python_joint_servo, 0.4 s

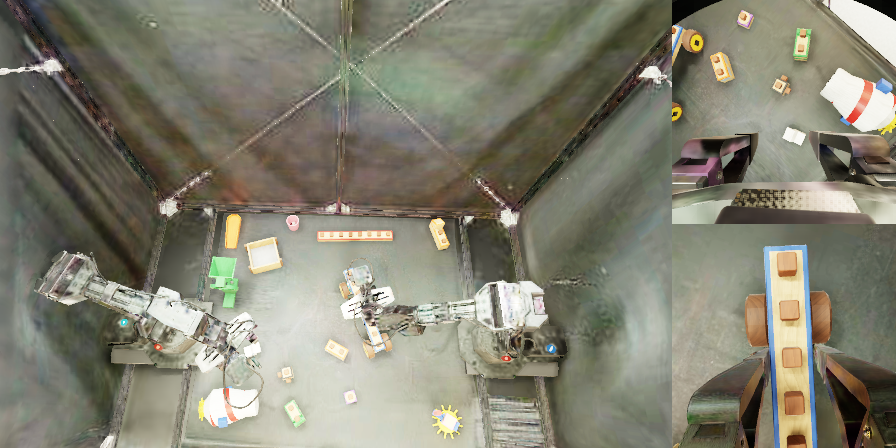R joints -2 10 26 -46 47 96, 122 -64 73, 54 21 -82, 39 -92 1, 31. L joints -18 -31 32 0 71 29, -74 223 228, -9 -29 -95, -69 71 -15, 51. Camera -219 11 1244, 44 0 -90, 3 -100 2
right.servo_j([-0.035, 0.182, 0.455, -0.800, 0.818, 1.678])
right.gripper.move(0.031)
left.servo_j([-0.315, -0.549, 0.554, -0.006, 1.244, 0.503])
left.gripper.move(0.051)

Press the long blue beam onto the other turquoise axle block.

right.servo_j([-0.038, 0.200, 0.439, -0.791, 0.832, 1.667])
right.gripper.move(0.000)
left.gripper.move(0.052)
